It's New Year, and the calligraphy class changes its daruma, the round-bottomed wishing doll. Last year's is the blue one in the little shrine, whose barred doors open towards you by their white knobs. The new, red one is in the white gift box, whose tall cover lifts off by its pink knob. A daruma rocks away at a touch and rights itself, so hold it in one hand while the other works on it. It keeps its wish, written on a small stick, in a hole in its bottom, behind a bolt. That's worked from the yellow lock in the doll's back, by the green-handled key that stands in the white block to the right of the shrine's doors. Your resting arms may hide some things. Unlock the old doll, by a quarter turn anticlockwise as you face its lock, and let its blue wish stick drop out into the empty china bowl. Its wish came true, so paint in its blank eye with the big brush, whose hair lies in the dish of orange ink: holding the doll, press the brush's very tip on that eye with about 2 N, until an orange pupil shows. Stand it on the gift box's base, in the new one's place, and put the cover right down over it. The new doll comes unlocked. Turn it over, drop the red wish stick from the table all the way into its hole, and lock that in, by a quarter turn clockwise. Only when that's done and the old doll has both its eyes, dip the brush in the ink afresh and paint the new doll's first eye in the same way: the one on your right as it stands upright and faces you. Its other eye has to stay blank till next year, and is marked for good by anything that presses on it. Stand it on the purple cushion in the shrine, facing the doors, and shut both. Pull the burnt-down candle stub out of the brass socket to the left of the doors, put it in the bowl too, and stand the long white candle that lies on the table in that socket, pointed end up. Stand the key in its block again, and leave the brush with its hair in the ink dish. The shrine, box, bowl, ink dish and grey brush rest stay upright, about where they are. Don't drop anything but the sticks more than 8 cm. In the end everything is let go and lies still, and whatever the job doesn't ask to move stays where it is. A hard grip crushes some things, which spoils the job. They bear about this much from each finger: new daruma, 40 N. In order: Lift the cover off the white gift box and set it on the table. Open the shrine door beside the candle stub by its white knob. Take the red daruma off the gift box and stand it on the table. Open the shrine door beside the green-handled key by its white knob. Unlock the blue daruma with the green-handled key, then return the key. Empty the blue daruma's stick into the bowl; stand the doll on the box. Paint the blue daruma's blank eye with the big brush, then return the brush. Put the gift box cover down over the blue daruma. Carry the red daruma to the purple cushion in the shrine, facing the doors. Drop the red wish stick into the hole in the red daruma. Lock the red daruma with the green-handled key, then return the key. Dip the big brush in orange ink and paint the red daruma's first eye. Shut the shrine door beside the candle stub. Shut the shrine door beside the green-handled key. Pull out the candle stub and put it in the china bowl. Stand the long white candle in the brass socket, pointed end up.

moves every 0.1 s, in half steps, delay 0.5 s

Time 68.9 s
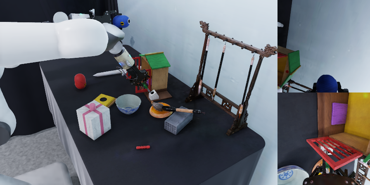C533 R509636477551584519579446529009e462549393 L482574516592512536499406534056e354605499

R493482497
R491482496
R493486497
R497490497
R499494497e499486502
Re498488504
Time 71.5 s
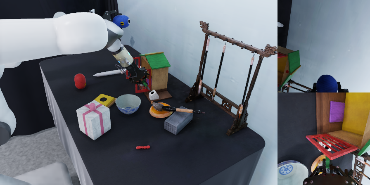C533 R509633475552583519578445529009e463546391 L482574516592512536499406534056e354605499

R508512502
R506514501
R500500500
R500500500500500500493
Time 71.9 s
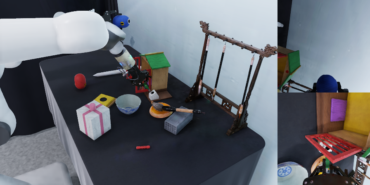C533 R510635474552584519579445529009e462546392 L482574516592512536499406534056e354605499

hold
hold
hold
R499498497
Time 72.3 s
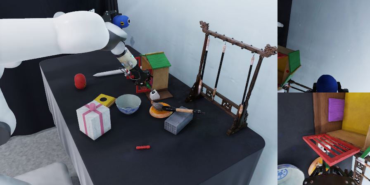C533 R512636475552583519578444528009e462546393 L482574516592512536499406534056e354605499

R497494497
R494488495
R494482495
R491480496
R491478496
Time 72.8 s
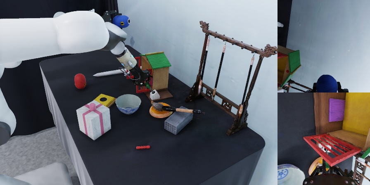C533 R512635476552583519578444529009e462546393 L482574516592512536499406534056e354605499

R495482497
R497486497
R499494497
R501496498
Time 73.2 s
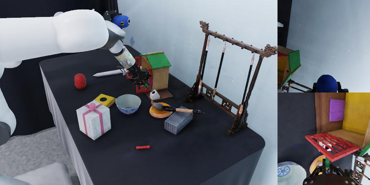C533 R510633475552583519578444529009e462545392 L482574516592512536499406534056e354605499

hold
hold
hold
hold
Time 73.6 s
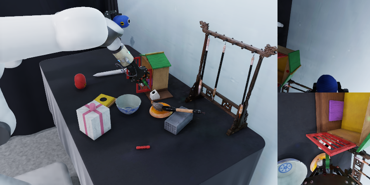C533 R509631474552583519578444529009e463543391 L482574516592512536499406534056e354605499

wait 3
R504502502
R505506504
R506510507499498502493
R503516508499496502493
R505512504
R502514501
R503514503
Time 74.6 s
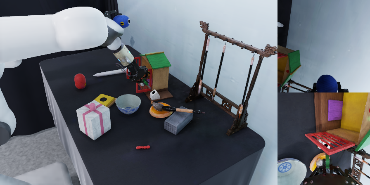C533 R510630474553583519578444528009e463543391 L482574516592512536499406534056e354605499

R503514503
R501512503
R499510502
R497506501
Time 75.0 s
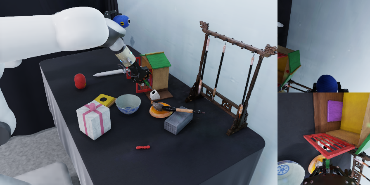C533 R511632475552583520578444529009e462544392 L482574516592512536499406534056e354605499

R496504500
R497504501
R497504501
R498504499
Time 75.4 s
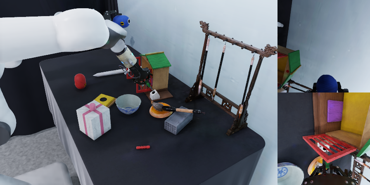C533 R512634476552583520578444529009e462545393 L482574516592512536499406534056e354605499

hold
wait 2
R500502500
R500504500
R500506500
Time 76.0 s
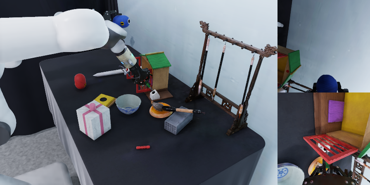C533 R512634476552583520578445529009e462545393 L482574516592512536499406534056e354605499

R502508501
R504508502
R505508503
R507510503
R505512503
R505512503
R507512503
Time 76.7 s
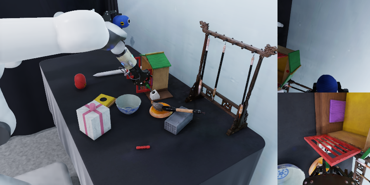C533 R512636476552583520578445529009e462546394 L482574516592512536499406534056e354605499

R505508503
R505508503
R508510502
R506510501
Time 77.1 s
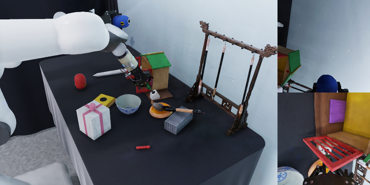C533 R513638476552583520578445529009e461548395 L482574516592512536499406534056e354605499

R504510502
R505512503
R505510503
R504508502
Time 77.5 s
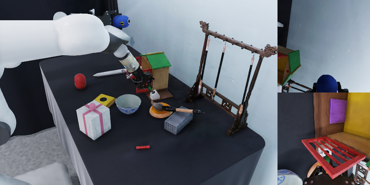C533 R515639477552583520578445529009e460549396 L482574516592512536499406534056e354605499

R504506502e499516497
R502504501e500514496
R501504498
hold
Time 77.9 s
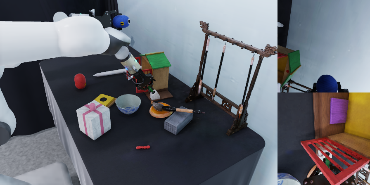C533 R516642477552583520578445529009e459551397 L482574516592512536499406534056e354605499

hold
hold
hold
hold
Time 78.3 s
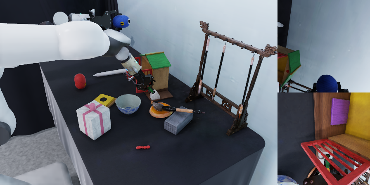C533 R516643478552583520578444530009e459553397 L482574516592512536499406534056e354605499

hold
hold
R500500500499498502521
R500500500499498502521
R502498501500500500516
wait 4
R495494497
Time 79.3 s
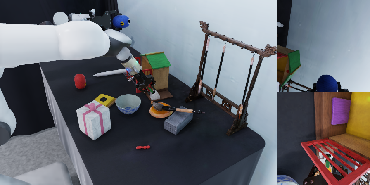C533 R516643477551584520578445530027e459553397 L482574516592512536499406534056e354605499

R488486497
R490478489500496500500
R493472481498494499500
R504472462498488499500
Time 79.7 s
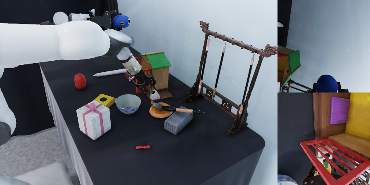C533 R516643477551584520578445530027e459552397 L482574516592512536499406534056e354605499

R511474452498480499500
R527486437496474500506
R535494434494472499506
R531498448496482500500
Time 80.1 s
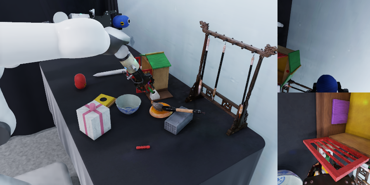C533 R514639476550584520577446532027e462549392 L482574516592512536499406534056e354605499

R528498449496480500500
R530500444496472500500
R531500446496482500500e507496451
R530500450496482500500e506502454
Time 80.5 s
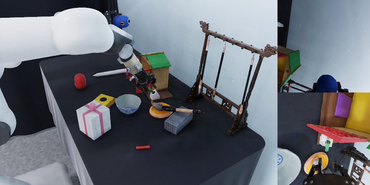C533 R517636467547584527571446545031e466543383 L482574516592512536499406534056e354605499

R522504453497478503500
R528506445495482502500
R519500469498490499500
R515500476498492499500
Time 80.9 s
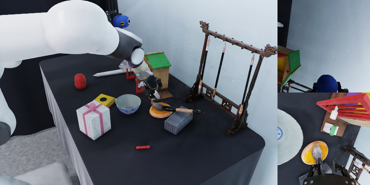C533 R523635457542585532562447559033e468539373 L482574516592512536499406534056e354605499

R513500477497490501500
R517500473498492499500e502510477
R515500478498492499500e502514477
R507506481499494502500
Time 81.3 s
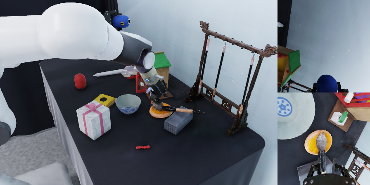C533 R528636448536586535553450568033e469538365 L482574516592512536499406534056e354605499

R503504488
R504504486499496502500
R507504485
R510504483498496499500
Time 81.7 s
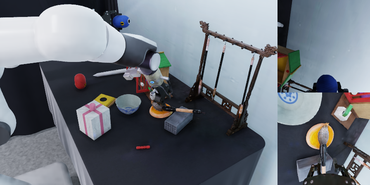C533 R530635444534586537547450573033e469539363 L482574516592512536499406534056e354605499

R504504486
R502504492
R502502496
hold
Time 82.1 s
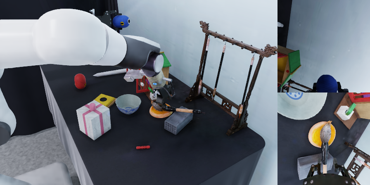C533 R531635443532587538545451574033e469539361 L482574516592512536499406534056e354605499

hold
hold
R499506502
R500508504
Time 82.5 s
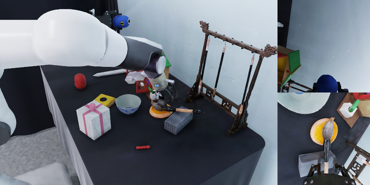C533 R532636441532587538543451576033e469540360 L482574516592512536499406534056e354605499

R500516509
R502520514
R503528517
R504530520499502502500
R500522513
R499518511
R502518510
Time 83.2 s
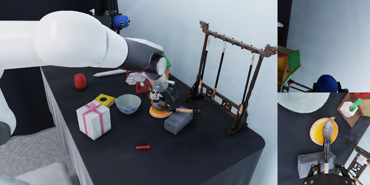C533 R533637441532587538543451576033e469541362 L482574516592512536499406534056e354605499

R501520512
R500514509
R499512506
R500512509
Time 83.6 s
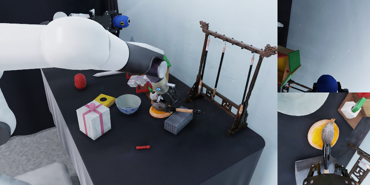C533 R534642444532587537544451575033e469545366 L482574516592512536499406534056e354605499

R500514509
R500512509
R499510506
R497506505502500501477
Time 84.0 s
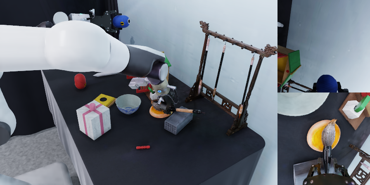C533 R535645445532587537544452575033e468547369 L482574516592512536499406534056e354605499

R497504505502500501477
R498502504500500500485
R497502503500500500489
R497502503500500500489
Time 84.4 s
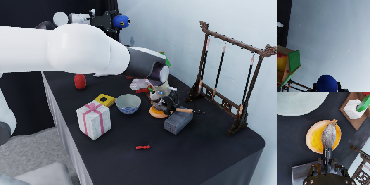C533 R536647446532587537544452575033e468549371 L482574516592512536499406534056e354605499

R497500503500500500489
hold
hold
hold
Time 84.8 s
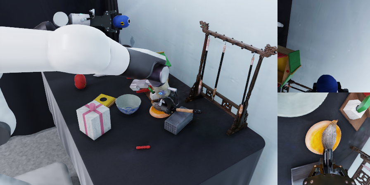C533 R536647446532587537544451575022e468550371 L482574516592512536499406534056e354605499

hold
R500494500 L500508491503502499490
R500488500 L499518484505506498490
R503472499 L498542466509512500490
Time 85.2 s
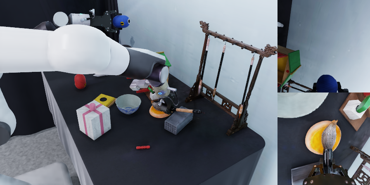C533 R536647446532587537545451575022e468549371 L482574516592512536499406534056e353605499

R506460496 L499556455513516500490
R505468498 L499544469510512502490
R503468495502500501490 L498544471510510502490
R498462490 L500548458514514498490
R501452487501498498490 L497566448515518500490
R502468492 L495544472508510502490
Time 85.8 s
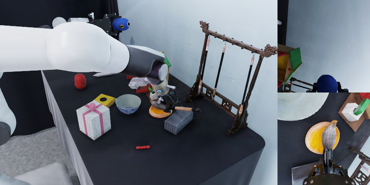C533 R535645447532587537544452576022e468547370 L482577511595508531498404529056e350606498

R497468483500496500490 L497540472508510502490
R487462472499492502490 L500546458514516498490
R489450466499492502490 L497564450515518500490
R497466477 L497544472508510502490
